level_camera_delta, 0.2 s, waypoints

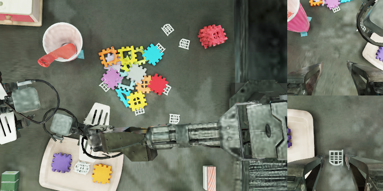R -56 823 -59, -30 95 7, 26 2 96, 38. L -201 736 7, 37 92 11, 30 -1 -95, 51. Camera 840, 13 99 4, 99 -13 0

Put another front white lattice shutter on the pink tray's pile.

R503509501500501498491 L500500500500500500500
